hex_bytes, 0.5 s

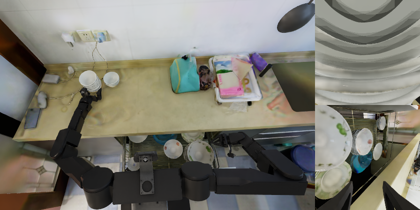R 347 1019 250, -78 62 -1, -62 -78 0, 45. L -475 966 639, 20 8 98, 98 0 -20, 92. Camera 1021, -1 89 46, 100 1 0

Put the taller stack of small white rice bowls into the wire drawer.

8008008008008008008AD7FA8058027FE7F68057AE
